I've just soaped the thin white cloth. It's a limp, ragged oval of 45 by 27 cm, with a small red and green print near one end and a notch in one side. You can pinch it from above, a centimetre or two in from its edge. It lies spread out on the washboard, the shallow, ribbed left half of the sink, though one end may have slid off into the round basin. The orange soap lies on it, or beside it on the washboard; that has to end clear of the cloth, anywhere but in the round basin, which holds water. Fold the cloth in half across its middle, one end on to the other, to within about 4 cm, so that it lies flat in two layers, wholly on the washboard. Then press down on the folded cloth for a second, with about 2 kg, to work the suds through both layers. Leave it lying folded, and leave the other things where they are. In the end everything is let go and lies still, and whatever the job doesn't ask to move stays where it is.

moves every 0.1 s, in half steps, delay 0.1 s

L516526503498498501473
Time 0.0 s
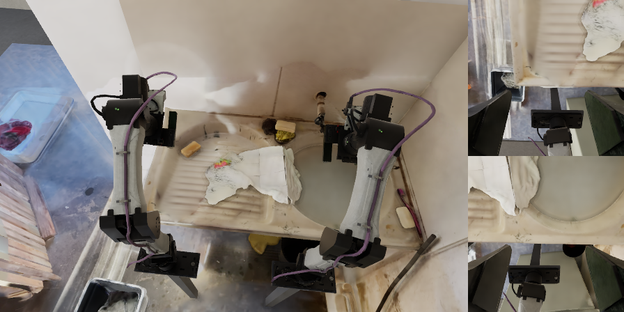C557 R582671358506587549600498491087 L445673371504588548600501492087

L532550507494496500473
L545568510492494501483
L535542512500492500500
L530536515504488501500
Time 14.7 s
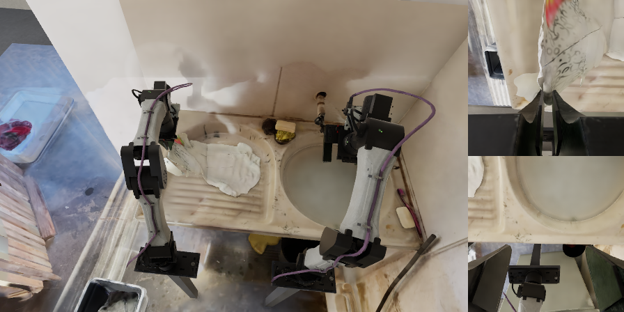C557 R582671358506587549600498491087 L443715397500599515600501493009

L490510509494506500492
L492512502493504498492
L495512497493502498492
L498510494493500498492
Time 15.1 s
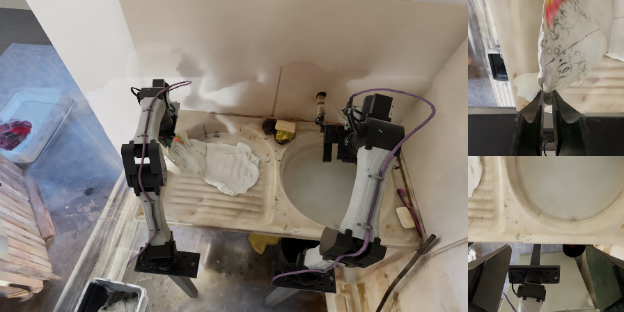C557 R582671358506587549600498491087 L442715399500599515600501490009

L500510494494500500492
L500510494494500500492
L498512494494500500492
L498510494494500500492
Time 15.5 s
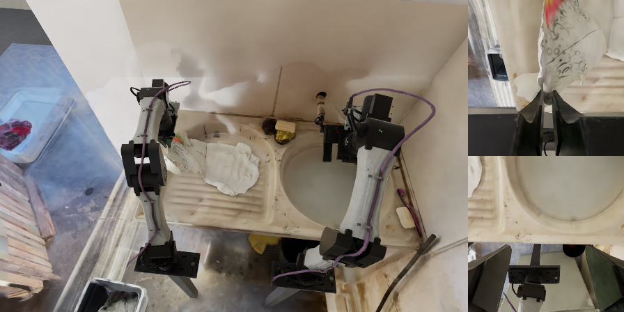C557 R582671358506587549600498491087 L442716399501599515600501490009

L498508494
L499502496
hold
hold
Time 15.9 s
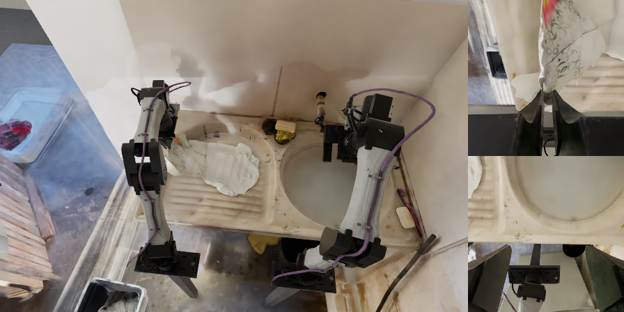C557 R582671358506587549600498491087 L442717399501599513600500490009

hold
hold
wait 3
L521482501506494500492
L545464502513488500492
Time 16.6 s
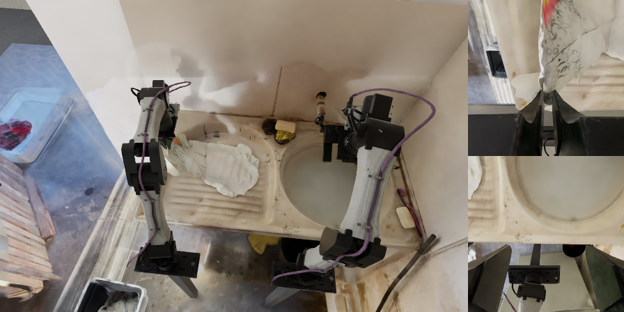C557 R582671358506587549600498491087 L442717399501599513600500490009

L564446502519484500492
L577430504525480500492
L585418504527478500492
L582414505530476501492
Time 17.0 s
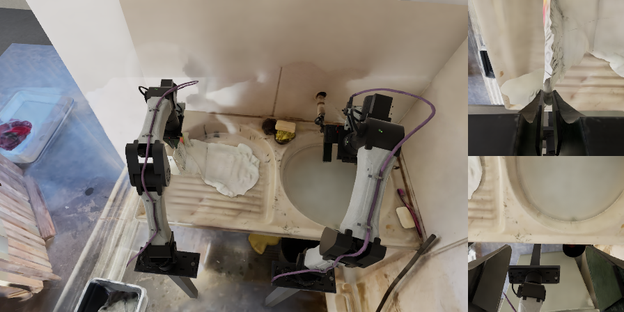C557 R582671358506587549600498491087 L452713398502599516600499495009

L580422508524478503492
L581430509520482502492
L585440508515486501492
L585458508511488503492
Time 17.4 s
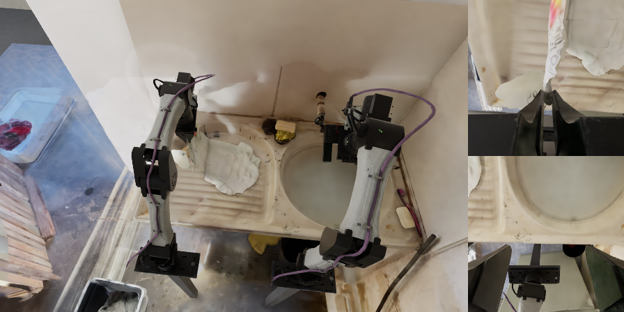C557 R582671358506587549600498491087 L465702399501597524600499498009

L584484506505488503492
L586502506501488504492
L586510506501486504492
L587508508505488503492
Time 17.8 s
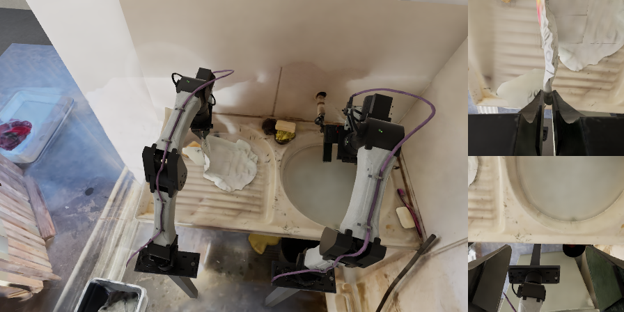C557 R582671358506587549600498491087 L479701400501597524600500498009

L586514506507488502492
L584522506507488502492
L580534508507488502492
L578542513509488501492
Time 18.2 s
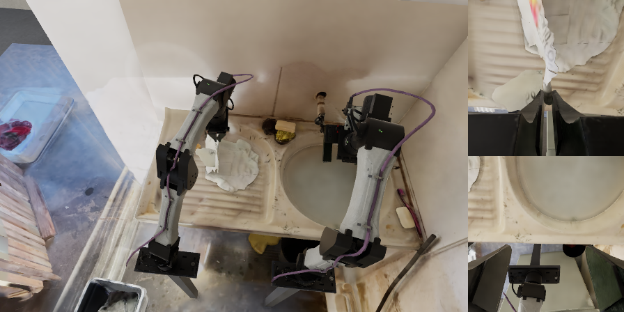C557 R582671358506587549600498491087 L492705399499597522600501499009

L575550511506490500492
L573558512502490499492
L573570510496490499492
L571574506489490499492
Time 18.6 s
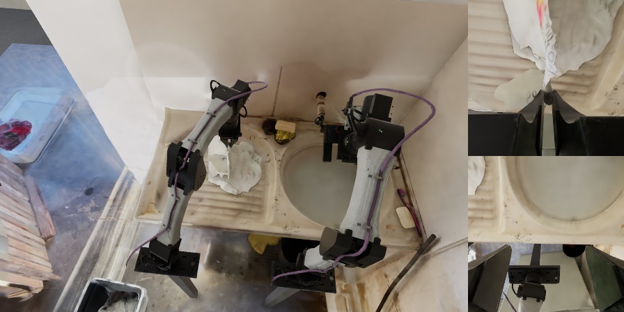C557 R582671358506587549600498491087 L501714397498598518600502500009

L574568501491492497492
L575560492492492494492
L575558484496492495492
L579558483498494494492
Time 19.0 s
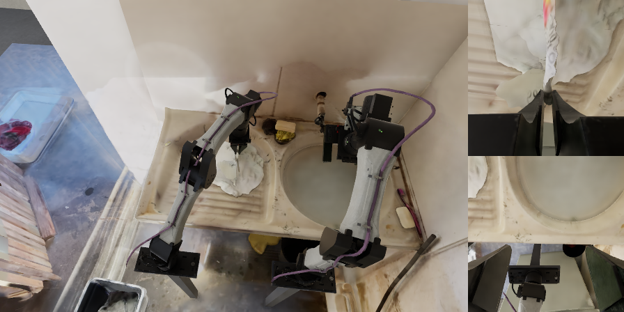C557 R582671358506587549600498491087 L511726397496599512600504501009

L582564486503494495492
L580578487503494495492
L571590485501492496492
L558602485497492499492
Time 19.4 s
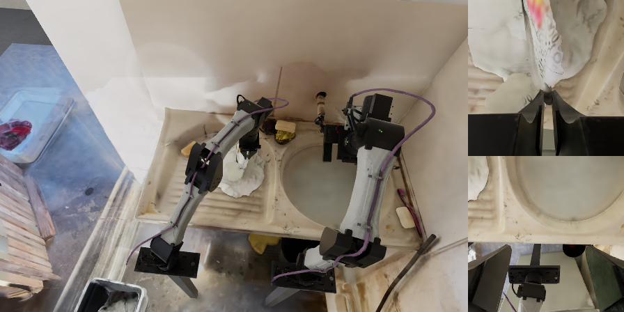C557 R582671358506587549600498491087 L520729396499599515600501500009

L544602488496492501492
L532604489494492502492
L520604491493492504492
L516602491491492505492
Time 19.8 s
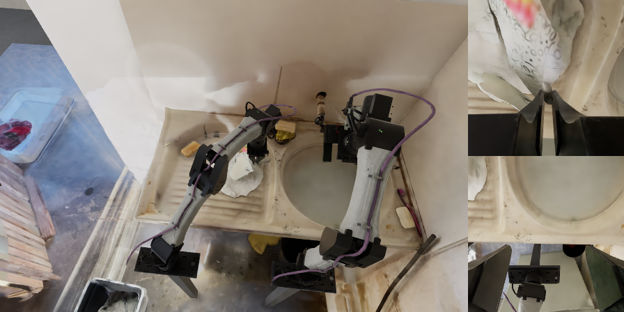C557 R582671358506587549600498491087 L526735394501599517600499500009

L516592491491492505492
L515582489493492504492
L513574489494492502492
L513570489494492502492
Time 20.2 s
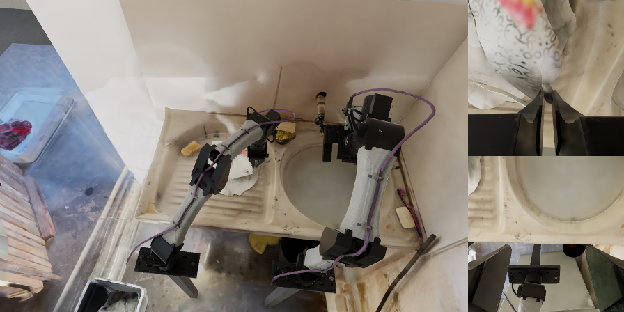C557 R582671358506587549600498491087 L527741394500599515600500501009

L513570489496494501492
L513570489496494501492
L510570486495492504492
L511562488495492504492
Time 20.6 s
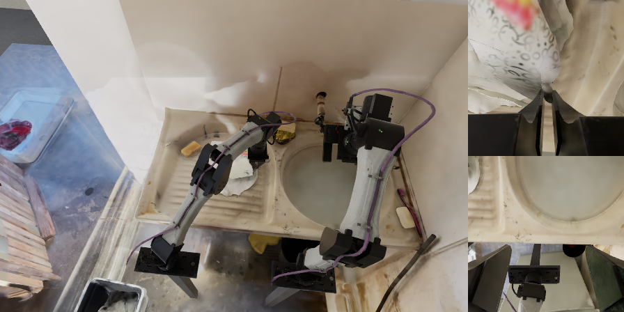C557 R582671358506587549600498491087 L527744394499599515600501500009

L509558489494492502492
L509558489494492502492
L509556489494492502492
L509556489494492502492
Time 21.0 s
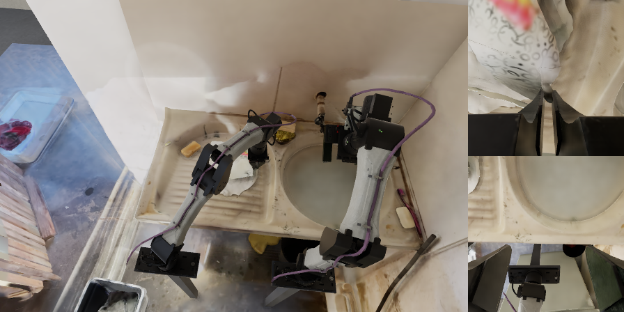C557 R582671358506587549600498491087 L527744394499599515600501501009

L507552489494494502492
L505546490494494502492
L505544488494494502492
L505544488494494502492
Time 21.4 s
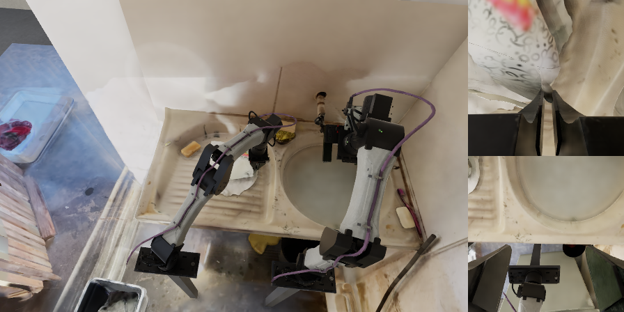C557 R582671358506587549600498491087 L527746394499599516600501501009

L505544488494494502492
L505542488494494502492
L505542488494494502492
L505542488494494502492
L505542488494494500492
L503538489494496500492
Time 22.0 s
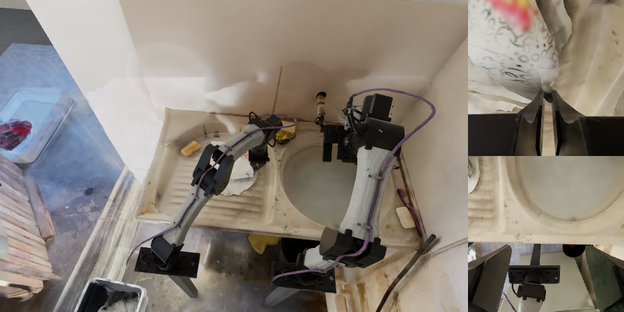C557 R582671358506587549600498491087 L528746394498599516600502501009

L503534489492496501492
L505530488492496501492
L505530488492496501492
L507526489493496498492
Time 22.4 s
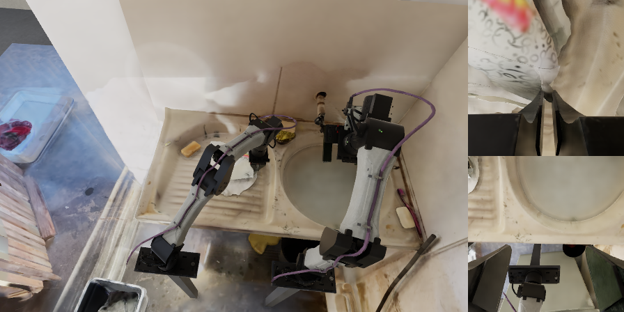C557 R582671358506587549600498491087 L528748394498599516600502501009

L507524489493496498492
L507522489493496498492
L509522489493496498492
L507520489493496498492
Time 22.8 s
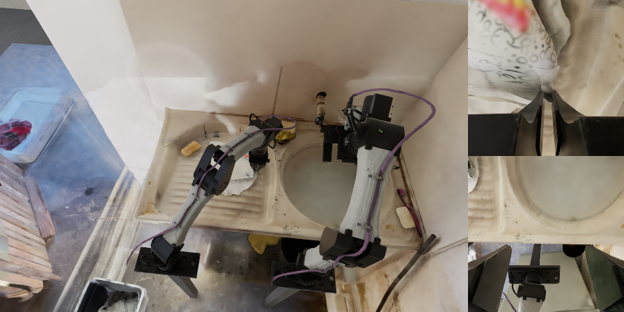C557 R582671358506587549600498491087 L528748394497599516600502501009

L507518489495496497492
L507518489495496497492
L507518489495496497492
L505518490493496498492
L505518488493496498492
L505518490493496498492
L505516490495496497492
L505516490495496497492
L507516489495496497492
L505516490493496498492
L505518490499494509492
L504518492506492519492
L501518496511490528492
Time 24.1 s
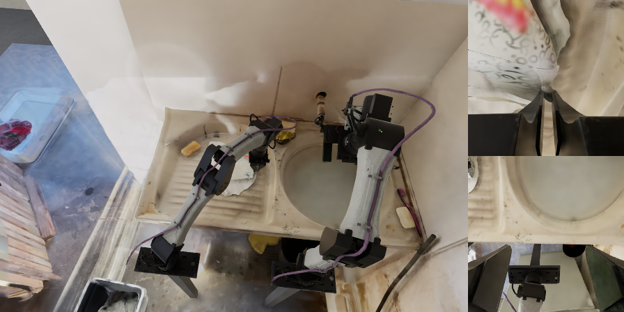C557 R582671358506587549600498491087 L528750395494598517600505503009

L501514496515490533492
L497506497516488535492
L496496499517486534492
L495488497514488523492
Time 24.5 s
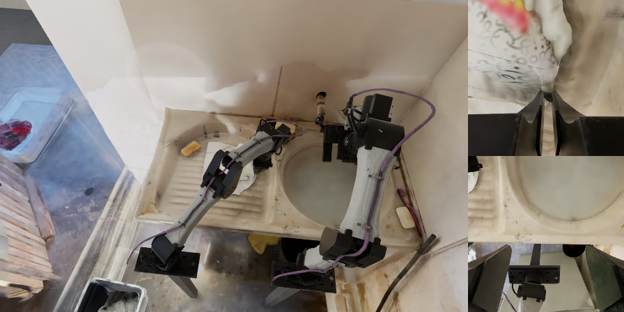C557 R582671358506587549600498491087 L528754395477594523597523506009

L494480496511490513492
L496474495508492506492
L499474496507494502492
L499476498505496503492
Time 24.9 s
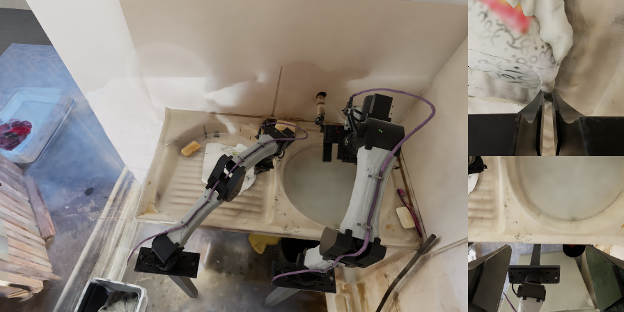C557 R582671358506587549600498491087 L528755395472593525596527509009

L501476497
L501476497
L502480499
L501486502
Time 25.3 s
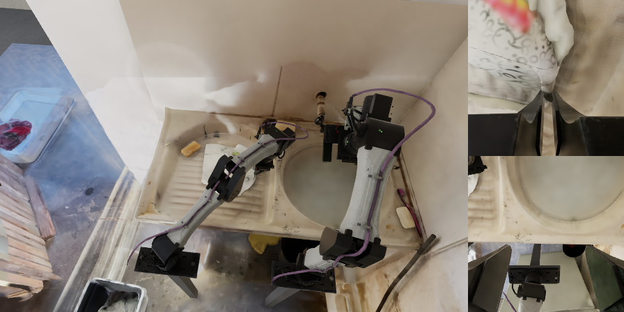C557 R582671358506587549600498491087 L528754393471592524595527511009

L499486504
L498486507
L498488507
L498490507
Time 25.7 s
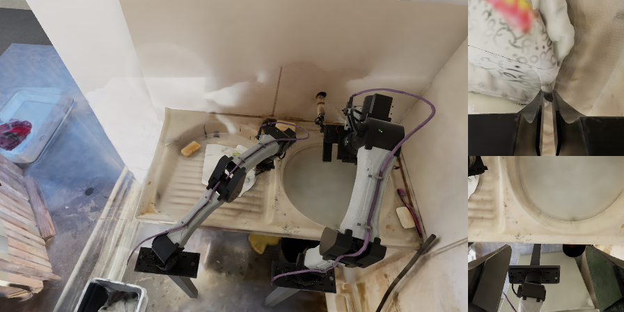C557 R582671358506587549600498491087 L528753393470592525595528511009

L498490507
L498492507
L497496505
L499496503
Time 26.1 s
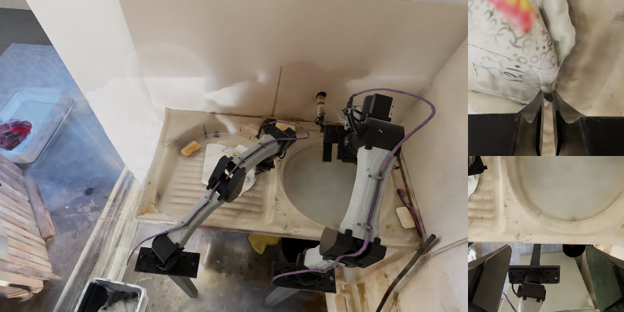C557 R582671358506587549600498491087 L528753394470592525595528512009

L499496503
L499496503
hold
hold
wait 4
